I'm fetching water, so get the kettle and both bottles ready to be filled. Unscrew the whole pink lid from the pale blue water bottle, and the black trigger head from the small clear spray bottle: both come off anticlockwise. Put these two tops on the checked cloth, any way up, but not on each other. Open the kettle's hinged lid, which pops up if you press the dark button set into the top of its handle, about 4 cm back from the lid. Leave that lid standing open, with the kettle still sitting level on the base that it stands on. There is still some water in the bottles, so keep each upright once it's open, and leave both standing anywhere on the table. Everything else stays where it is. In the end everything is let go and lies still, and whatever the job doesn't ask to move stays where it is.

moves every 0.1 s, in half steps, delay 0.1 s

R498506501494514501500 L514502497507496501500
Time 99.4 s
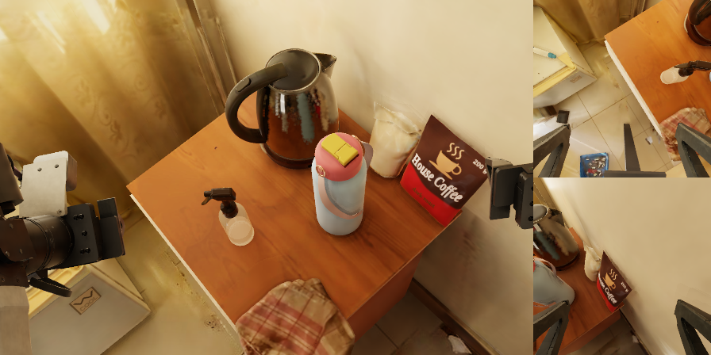C560 R563637332494554584600499508090 L423640318494589546599500513089

R495510503487528505500 L529504496514494501500
R455512510477540508500 L566524506526494502500
R427510516467550511500 L591534518539492505500
R399506519462554509500 L610552537545492504500
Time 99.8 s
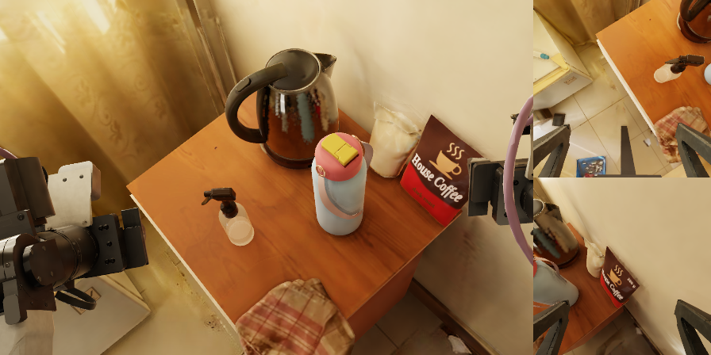C560 R555639333497561579600501503090 L432645317496587549599499510089

R397510518457562509500 L612558554549490503500
R397514514454566506500 L614554566554488503500
R398516508453564505500 L616546570560488502500
R396518509459562504500 L620534570564488498500
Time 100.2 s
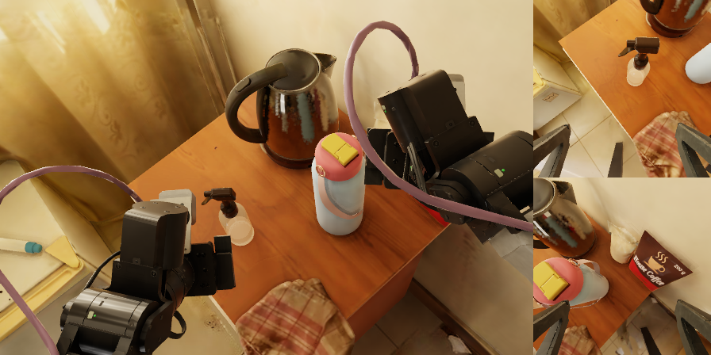C560 R529642341505579561599504486090 L455662318498579561600503500089

R392528509464560501500 L624526568568488496500
R412538504473548496500 L628526568567488494500
R432540500484536491500 L632526566566490492500
R480524488490524489500 L627518562571488490500
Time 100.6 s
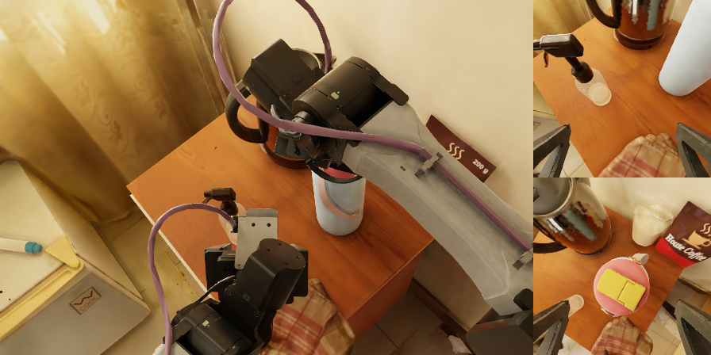C560 R506647347513588545594504465090 L478677323499565576599509494089

R509502486497516490500 L623512557576488489500
R525492487500512491500 L601494551575486483500
R522488491500508491500 L585478546573484480500
R521488493501506493500 L560460536565482477500
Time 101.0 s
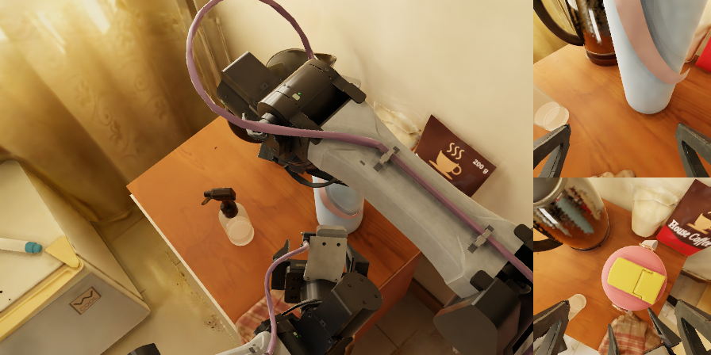C560 R502650346517589541591502459090 L498690328500543590599514494089

R518490495501504493500 L546456528559484478500
R516496496501502493500 L532454522547486478500
R510496497 L526456520540486477500
R506496499 L516456514528488481500
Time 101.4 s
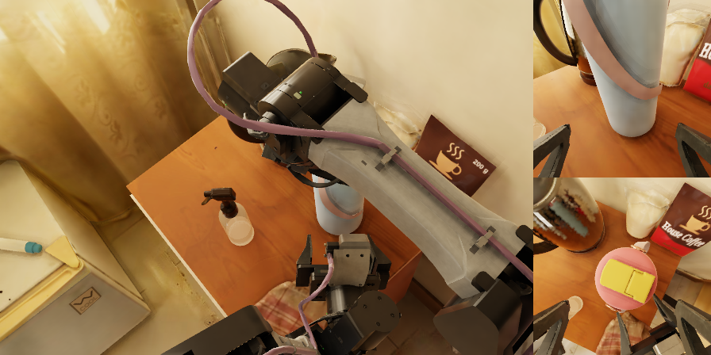C560 R504649346520589541590499457090 L506691331498522597599511499089

R502496499 L510464511519492485500
R500498500 L503470505512494489500
L500480504508494494500
L499488503505494497500
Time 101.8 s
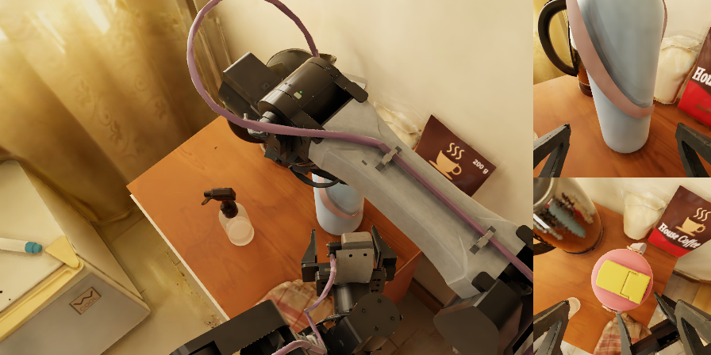C560 R505649346522589541590498457090 L507688333497514599600504502089

L499490503505496497500
L501494502
hold
hold
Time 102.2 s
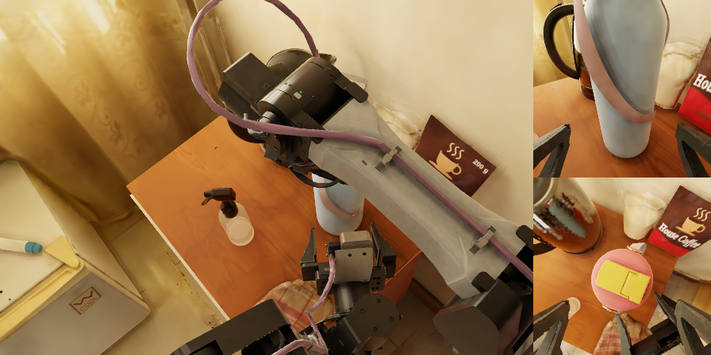C560 R505649346522589541590498457090 L507687333496512599600503504089

hold
hold
hold
hold
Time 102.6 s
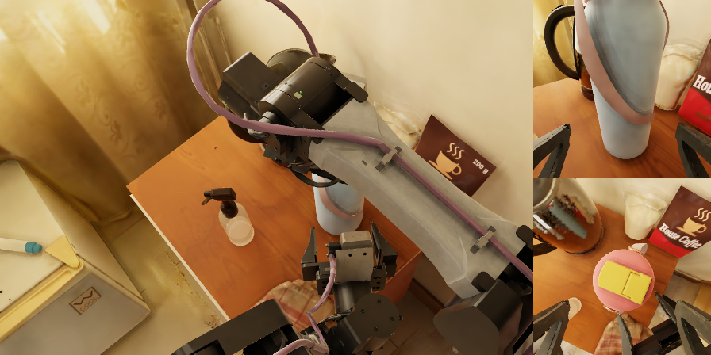C560 R505649346521588542590499457090 L507686333495511599600502504089

R504510503 L503502510502502504500
R508520507 L504504520503504505500
R512534514 L505504545507504505500
R511540521 L503500566513504502500
R510536527 L499496575512504498500
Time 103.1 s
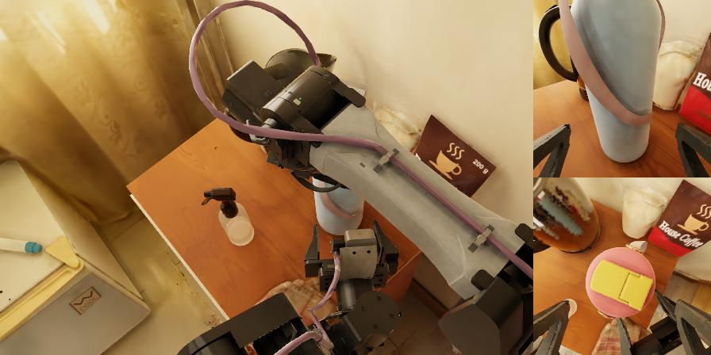C560 R506653346523589540590497457090 L508688336496510599600505504089

R506532529 L501492570512504496500
R499522523503498505500 L502488560509506495500
R499514519503498505500 L505490556504506495500
R498504513503498505500 L502496542501506497500
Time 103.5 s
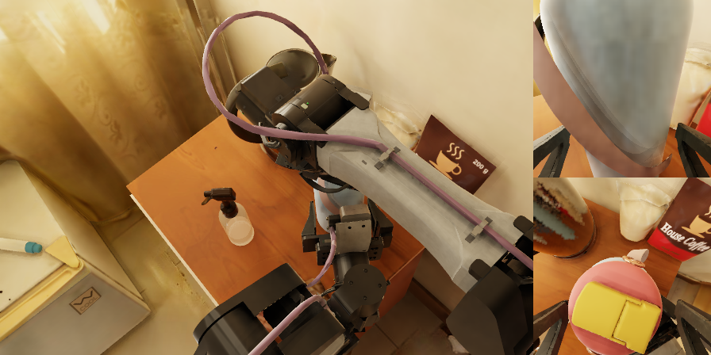C560 R508659349523588540590497456090 L507688347494505600600504506089

R498502505 L499500532
L501508520
R498498501 L500510513497504504500
R500498500499498503491 L500510509
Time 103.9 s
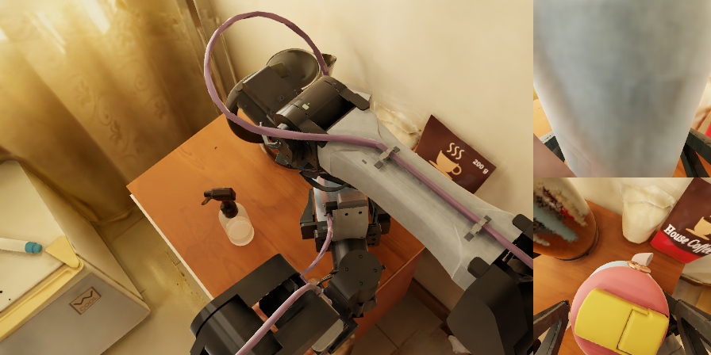C560 R508660350523588541590498456090 L507687351494503600600501506089

R500500500496498502491 L499510507
R502500499496498502491 L499506507
R500500500498498501495 L499506507
R498498501499498503477 L499506507498502501481
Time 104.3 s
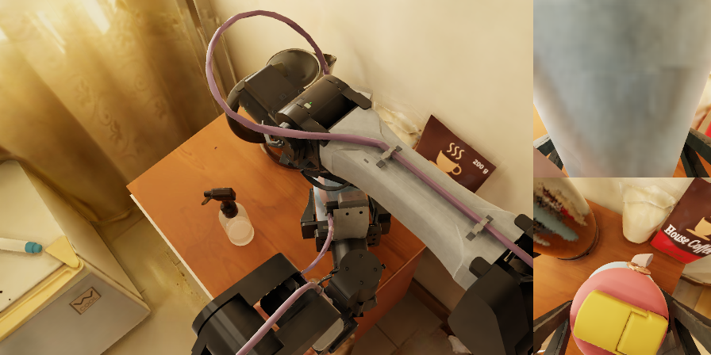C560 R508660350522589541590498457079 L507687352495504600600502505089

R497498499501500502479 L498504505498502501481
R499498498500500500487 L499504503498502501488
R499498498500500500487 L499504503498502501488
R499498498500500500487 L501504502498502501488
R495500496497478499490 L499504503
R491502496495458498490 L499504503
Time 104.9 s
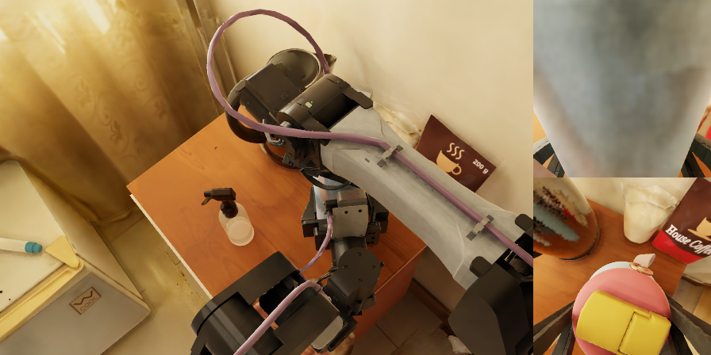C560 R508660351521589541591498458069 L507687352495504600600502505084

R487502493495420498490 L500504500
R482502491494390497490 L500504500
R477500490496368497490 L500504500
R471500488497356499490 L497504499
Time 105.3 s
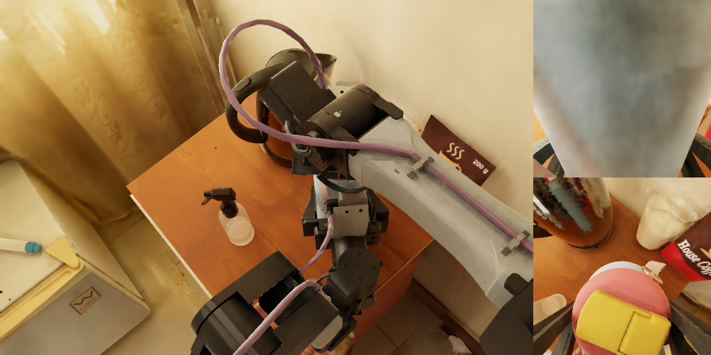C560 R508660351506589546599499489069 L508687352496504600600503504084

R472498485500352500490 L496504500
R473498483501352502490 L496504500
R475498484502360504490 L495504498
R481498481502368504490 L495504498
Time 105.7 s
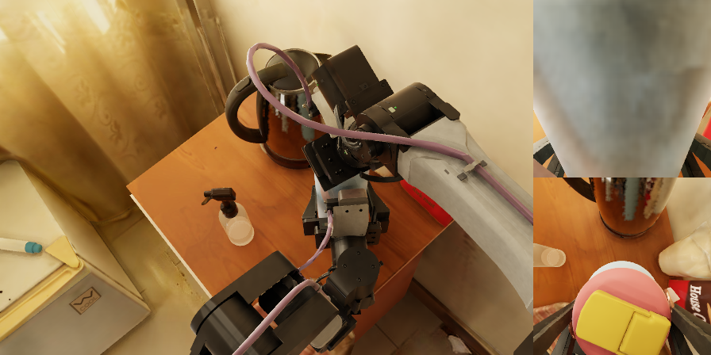C560 R508660351478589539586499552069 L508687352497504600600502502084

R485498485499402503490 L495504498
R489506492496432500490 L495504498
R491522491490460498490 L496504497
R491526491488476499490 L496504497
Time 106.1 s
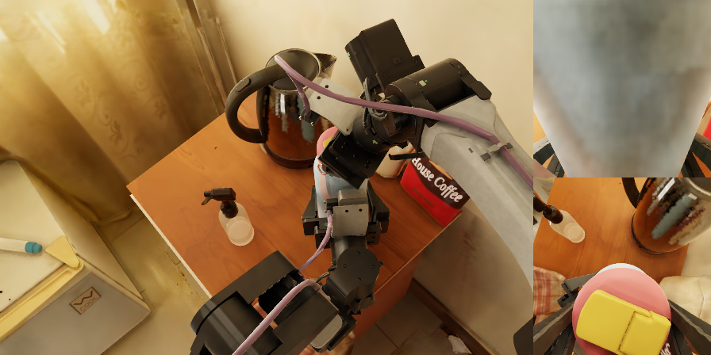C560 R508657351462588529555496584069 L508687353497504600600502502084

R492512489488486499490 L496504497
R492498489487492500490 L496504497
R493478488487494500490 L495504498
R493468488485496501490 L496504497
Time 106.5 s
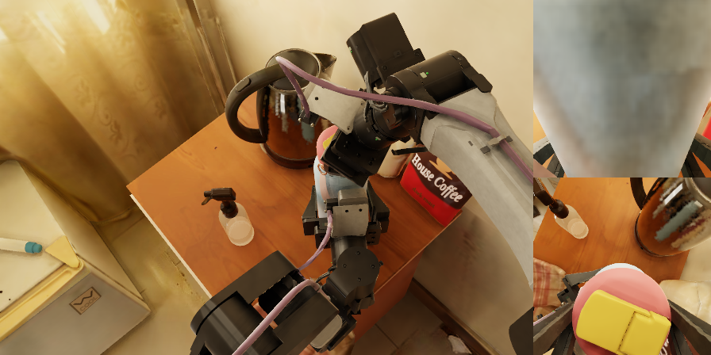C560 R508655351461588527549495587069 L508687353497504600600502502084

R491470491487496500490 L496504497
R490478498489496501490 L496502497
R490500498488496502490 L496502497
R490516498488496502490 L497502499
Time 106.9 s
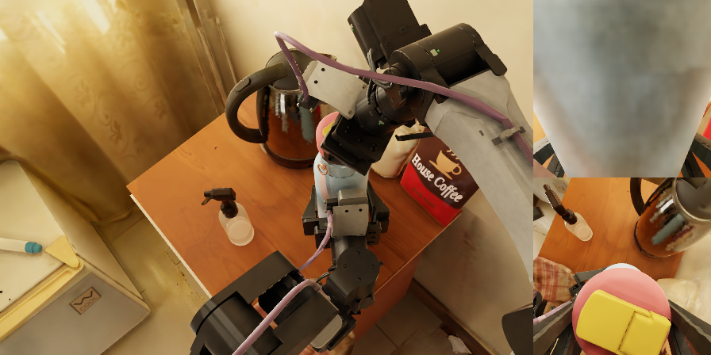C560 R508646350461588527549495587069 L508687353497504600600502502084

R489524501488498502490 L497502499
R488522504490498503490 L497502499
R488522507492498502490
R489520508492498502490
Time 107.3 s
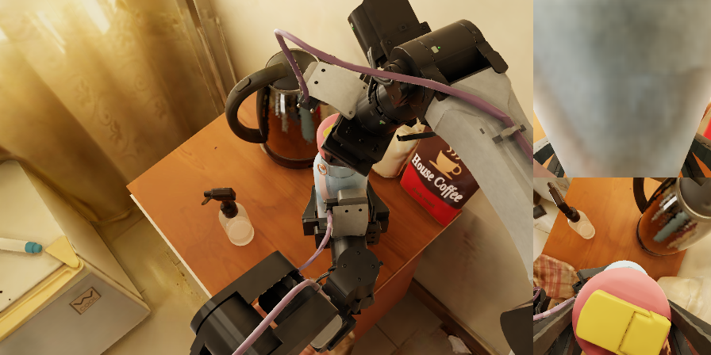C560 R508646349461589525548497587069 L508687353497504600600502503084

R490516507493498504490
R493508504
R496498502
R498494501
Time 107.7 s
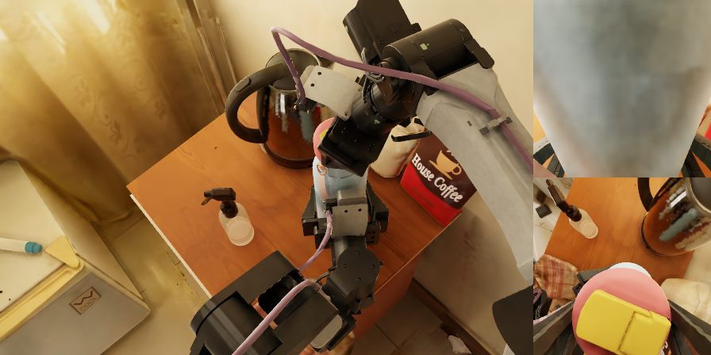C560 R507649350460589521548501588069 L508687352496504600600502503084

R499494503
R501496502
R501496502
hold
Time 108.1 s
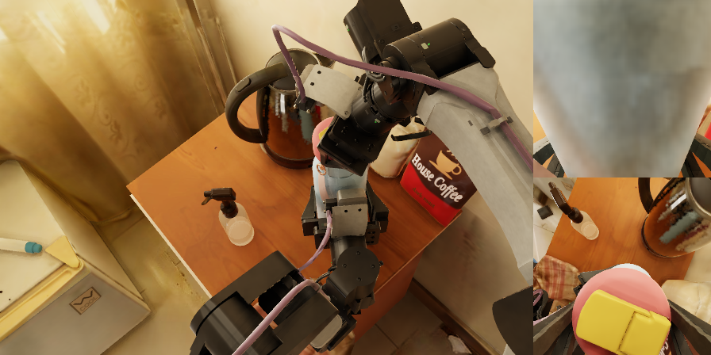C560 R507649350459589521548501588069 L508687352496504600600502504084

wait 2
L500502500500500500514
L500502500500500500506
L500500500501500502505
L505486502506502495500
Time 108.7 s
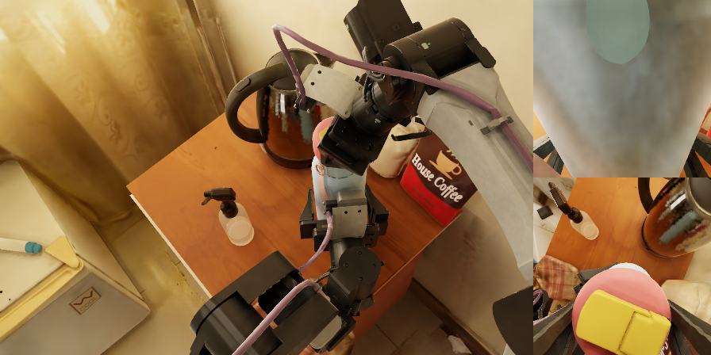C560 R507649350459589521548501588069 L507690352495507600600505505089

L508480503508502494500
L508480503508502494500
L510468488506500490500
L511454474501498486500
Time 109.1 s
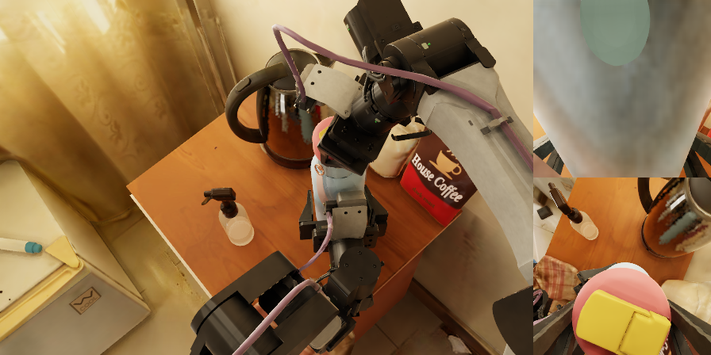C560 R507649350459589521548501588069 L506690352495507600600506505089

L508442435493498486500
L509432401485498485500
L507434397482506487500
L503454408477512494500
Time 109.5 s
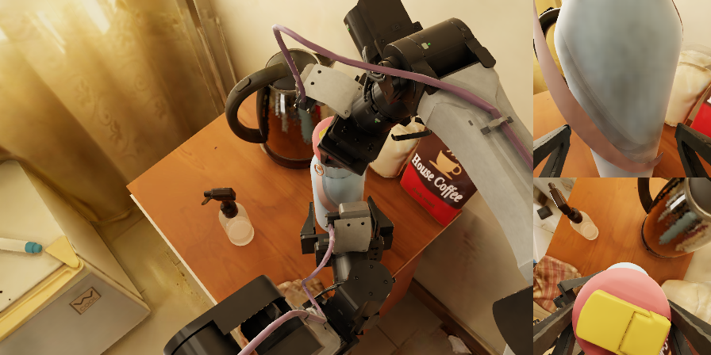C560 R507649350459589521548501588069 L508683342496512599600502504089

L477472426463532508500
L458478434451552519500
R510482477504500500490 L434466426441572525500
R518466452510500502490 L422460417433586531500
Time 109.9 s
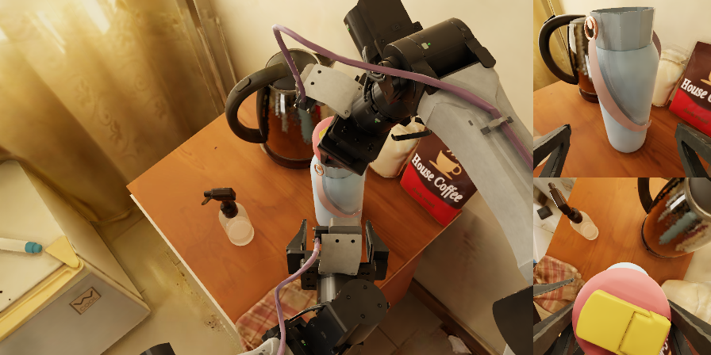C560 R507649350459589521548501588069 L503673330509526596599504490089

R536462402511500503490 L415486402420598545500
R551468365508500503490 L416520388408610557500
R551494353502504499490 L414516401410622561495
R545516359496506497490 L405496405414632556495
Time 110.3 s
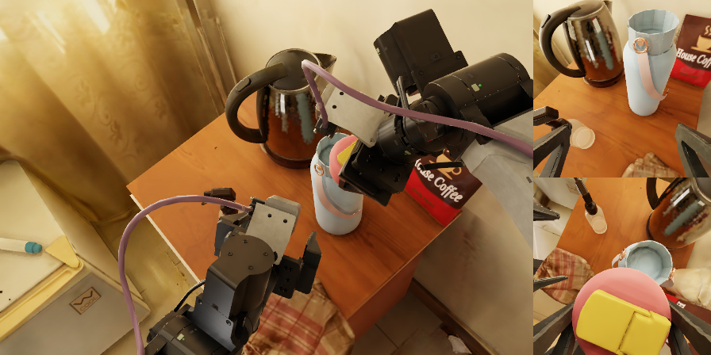C560 R513642335457586527548496588069 L482662326530557577589512456088

R503568385487510493490 L414496453430640548481
R469606410482516491490 L432500495442648540484
R429634438485518492490 L447516537453646531476
R411640459490524494490 L450512569462642522483
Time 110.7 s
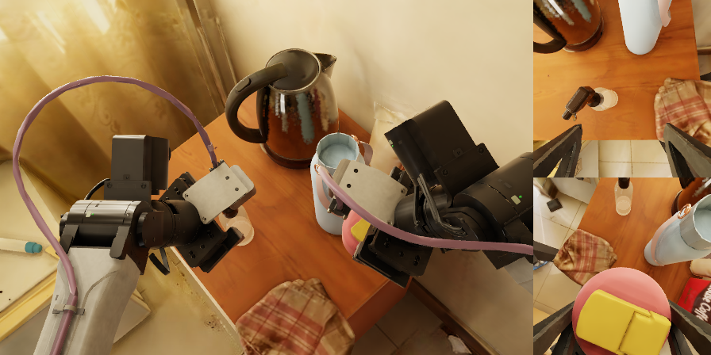C560 R513651313459588523546499589069 L464662331536588531552509415065

R397630468500526500490 L465500562476608510485
R391618474507526505490 L485490533485576501493
R390616476508524507490 L502476478489544497500
R390618476508522507490 L507468467493524495500
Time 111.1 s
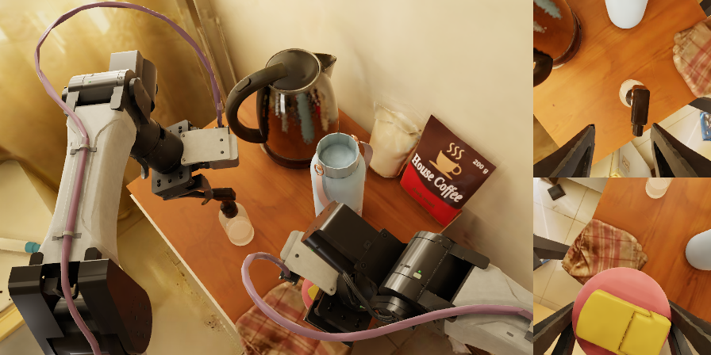C560 R497673301463591519547501589069 L456667349535594504505502400047

R409612487506520508490 L509476461490512494500
R427608493507516510490 L509478470492506493500
R446602504507514510490 L509478479495502494500
R455600508506512508490 L509482482496502493500
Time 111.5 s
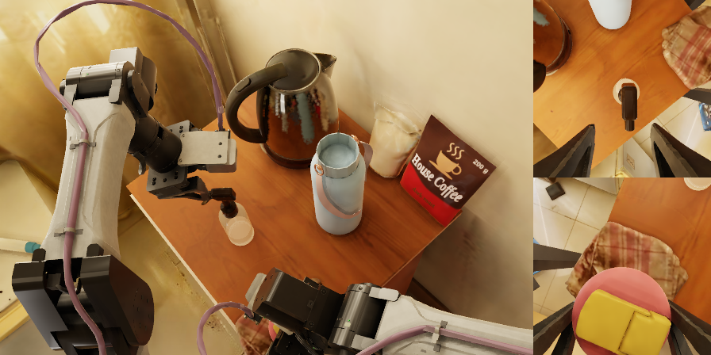C560 R485692295463591520549501587069 L456665347535594499497500400047

R463590506506508508490 L509484486496500493500
R469580505505508506490 L509486491499500494500
R480556506505506506490 L507488496
R486538507506506503490 L505492497
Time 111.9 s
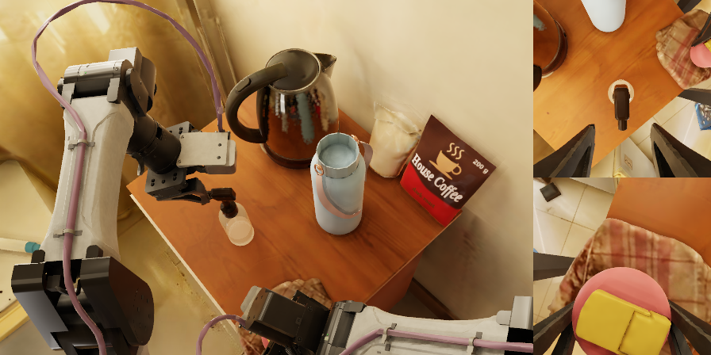C560 R480706295462590521550501586069 L457664345536593497497498400047

R494524505505506502490 L504494498
R502520504504506500490 L502494499
R509520500 L500494500
R512522498502504495490 L499496498
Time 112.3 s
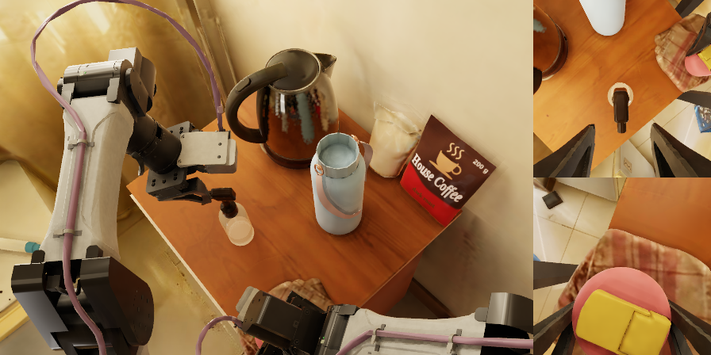C560 R477707296459588523551501586069 L458664345537593497497498400047

R512522498502504495490 L499496498
R512522498502504495490 L499496498
R512520498500504496490
R509512500
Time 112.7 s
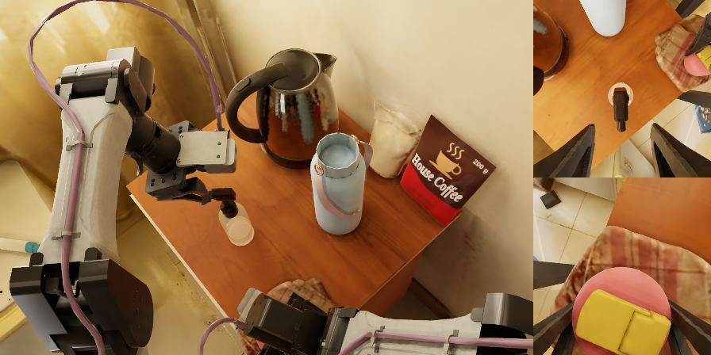C560 R478708295460589524551500586069 L458663345538593498497499400047

R503504501 L500504500
L500504500
hold
hold
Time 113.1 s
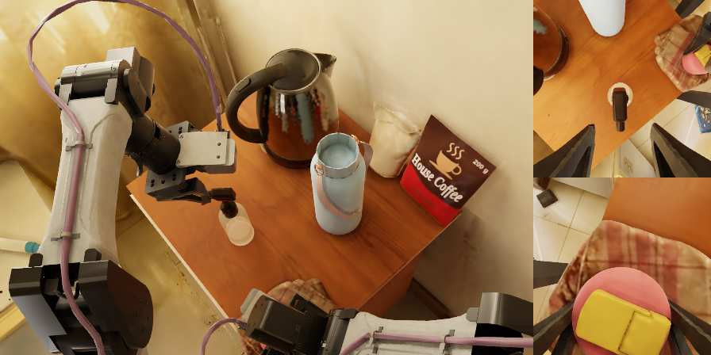C560 R479709296461589524553500585069 L458663344538593497497498400047

hold
hold
R500500500499500498521
R500500500499500498521
R500500500499500498515
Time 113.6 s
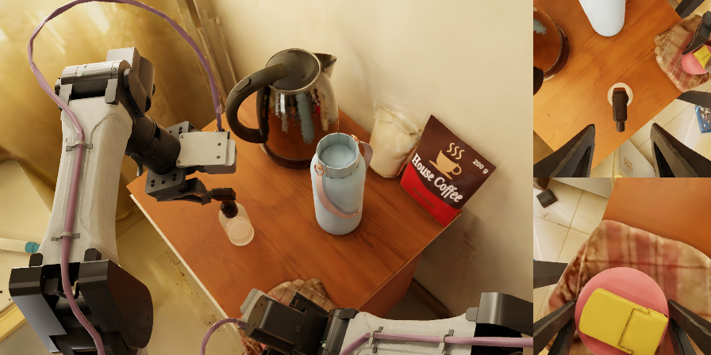C560 R479709296461589524553500585081 L458663345538593497497499400047

hold
hold
hold
R501470493
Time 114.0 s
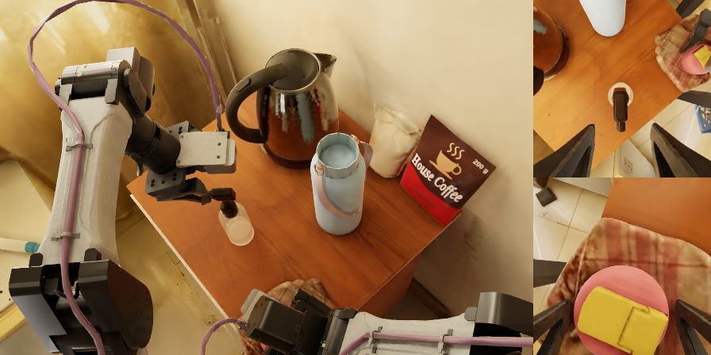C560 R479710295462589524553499585088 L458663345538593498497499400047

R504440486
R498432505505500506500
R493434529508500511500
R492448567512504514500
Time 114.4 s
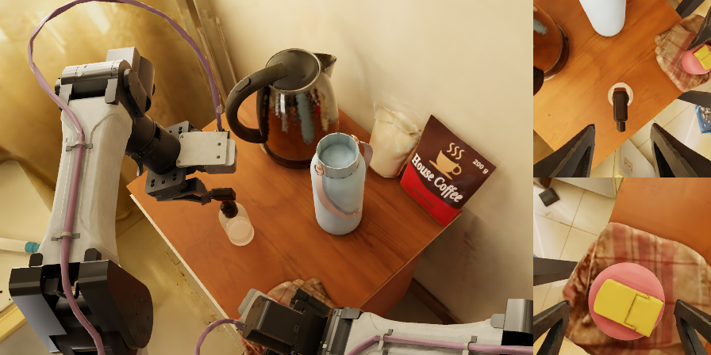C560 R479704295461589524552500585088 L458663345538593498497499400047

R496454595513506516500
R488444615517506523493
R477434620519504528493
R469428622523502531492
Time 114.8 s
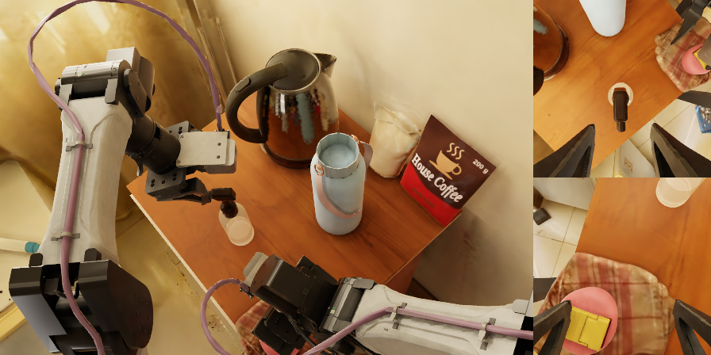C560 R480698309458585532559498581084 L458663345538593498497499400047

R466430624523502531500
R468446616525502534494
R472462610527500538500
R465486579532496544500
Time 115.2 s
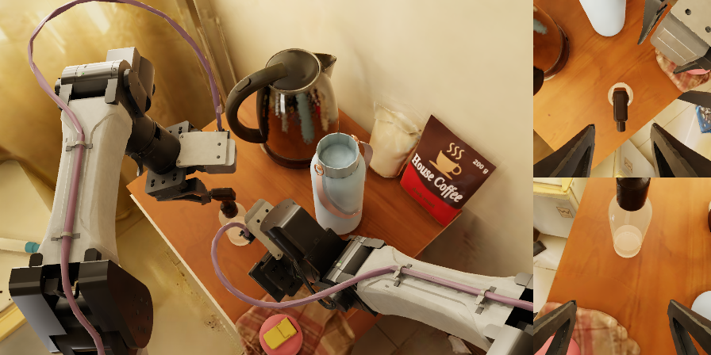C560 R478691329450575543565499576076 L458663345538593498497499400047

R456502555538490550500
R462516522539488547500
R467508511539486547500
R466482509540488547500
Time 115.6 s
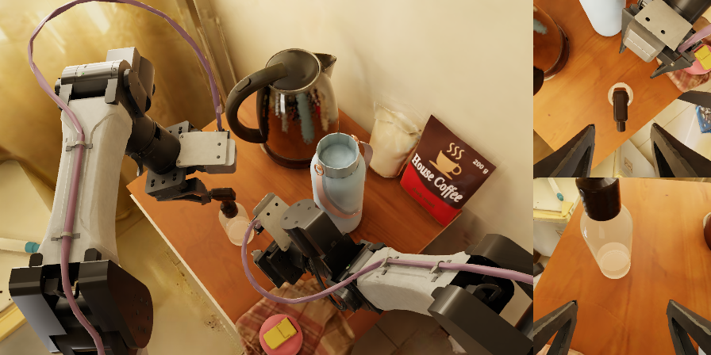C560 R476700335440562550565501576076 L458663345538593498497499400047

R467462511542490546500
R472458510537492539500
R479464507531492533500
R484466504524492524500
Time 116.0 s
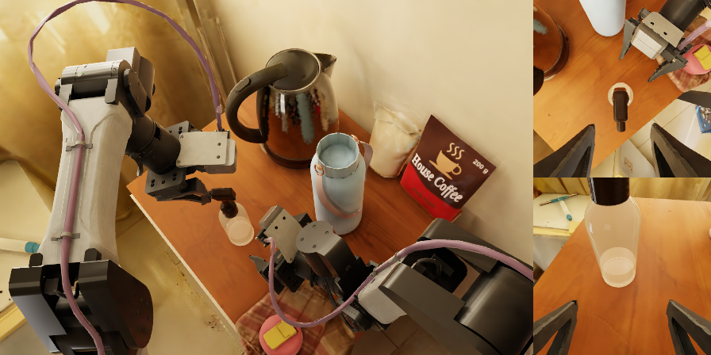C560 R474703336431546555563501578076 L458663345538593498497499400047

R489468501518494518500
R491466500514494513500
R495474498510496511500
R498484496507496505500
